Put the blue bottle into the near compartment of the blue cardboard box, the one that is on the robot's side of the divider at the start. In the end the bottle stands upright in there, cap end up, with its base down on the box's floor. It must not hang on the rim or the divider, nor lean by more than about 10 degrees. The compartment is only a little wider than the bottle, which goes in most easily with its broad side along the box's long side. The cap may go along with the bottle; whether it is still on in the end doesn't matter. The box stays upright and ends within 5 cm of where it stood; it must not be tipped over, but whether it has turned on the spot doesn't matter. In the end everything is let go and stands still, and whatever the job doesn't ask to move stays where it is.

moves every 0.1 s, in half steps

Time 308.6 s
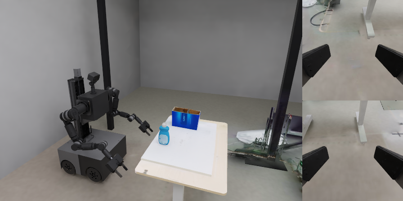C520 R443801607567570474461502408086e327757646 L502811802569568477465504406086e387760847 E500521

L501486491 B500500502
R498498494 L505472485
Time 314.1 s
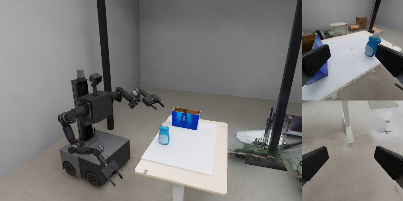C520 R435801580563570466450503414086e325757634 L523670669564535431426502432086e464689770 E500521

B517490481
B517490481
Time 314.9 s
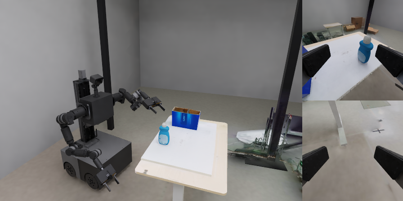C520 R428801565560570461444503417086e322757627 L522670647559535427422502438086e471689753 E500521

B518491481
B518491481
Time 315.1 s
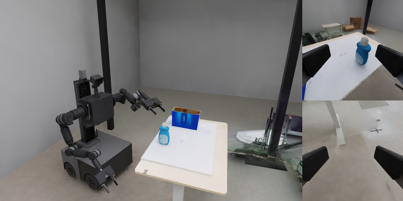C520 R426801562559570460442503418086e321757625 L522670642557535426421502439086e473689749 E500521

B517490481
B517490481
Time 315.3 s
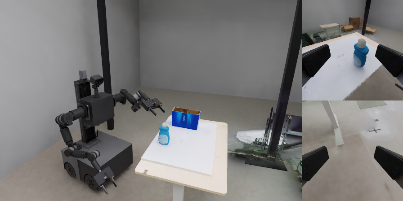C520 R424801558559570459441503419086e321757623 L521670637556535425419502441086e474689744 E500521

B517490481
B513493486
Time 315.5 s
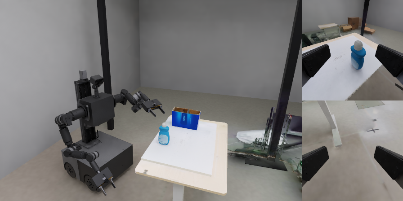C520 R422801555558570458439503421086e320757622 L521670632555535424418502442086e475689740 E500521

B509495491
B505498495
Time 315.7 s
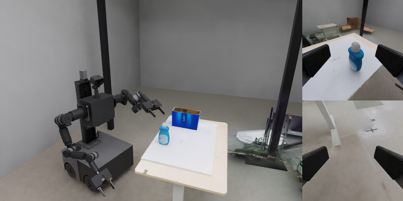C520 R421801553558570457439503421086e319757621 L520670629554535423418502443086e476689738 E500521

hold
hold
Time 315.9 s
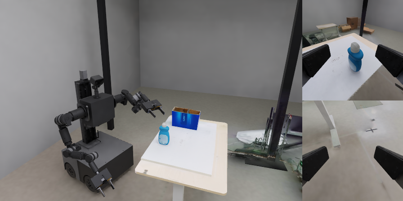C520 R421801553557570457438503421086e319757621 L520670628554535423418502443086e476688737 E500521

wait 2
L506510488
L511518477
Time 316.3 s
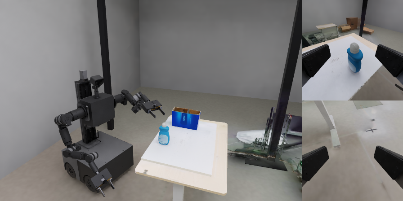C520 R421801553557570457438503421086e319757621 L521671626553535423418502443086e476688737 E500521

L516528461500502500495
L521536450499504498495
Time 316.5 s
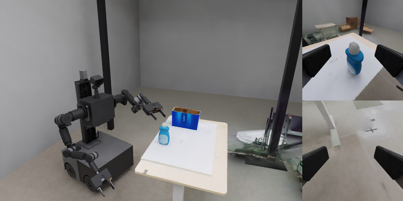C520 R421801553557570457438503421086e319757621 L523674622553535422417501444083e475688736 E500521

L522536452499502498492e493478493
L522534455500500500493e490468490
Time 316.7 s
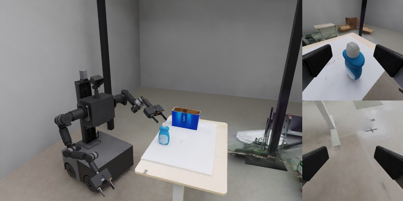C520 R421801553557570457438503421086e319757621 L526678617553534422417501444078e474686735 E500521

L520528463500500500491
L517522468500500500493
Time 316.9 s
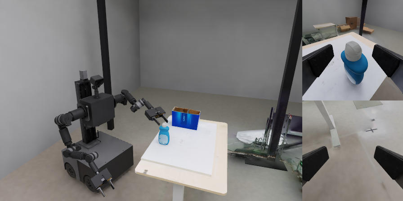C520 R421801553557570457438503421086e319757621 L528682613553534422417501444073e472683733 E500521

L511516477500500500492
L506510484500502500493
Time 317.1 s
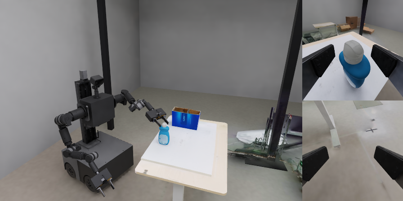C520 R421801553557570457438503421086e319757621 L529683611553535422417501444068e469682731 E500521

L504506492
hold
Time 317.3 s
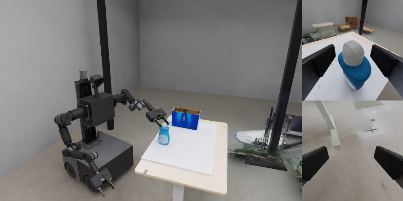C520 R421801553557570457438502421086e319756621 L530684610552535422417500444066e469681731 E500521

hold
hold
hold
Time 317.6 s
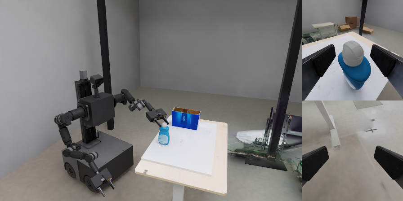C520 R421801552557570457438502421086e319756621 L530684610552535422417500444066e469681731 E500521

L499500498500500500460
L500500497500500500460
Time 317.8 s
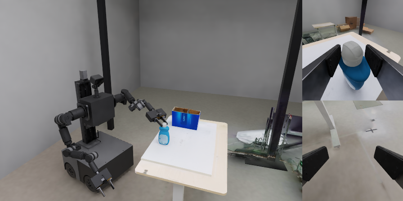C520 R421801552558570457438502421086e319756621 L529683610552534422417501445040e469681731 E500521

L502498499500500500460
L500498500500500500464
